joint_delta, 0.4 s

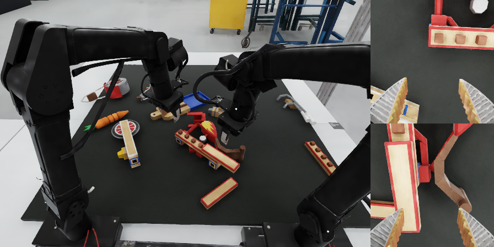R joints 36 87 68 -62 0 -11, 239 -117 148, 12 8 -99, 72 -70 3, 48. L joints -34 103 89 -66 1 4, 311 76 164, 12 -12 -99, -62 -79 2, 48. Camera -195 -3 566, 75 4 -66, 4 -100 -1

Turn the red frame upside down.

R274246365528326249491 L401695668501481421500
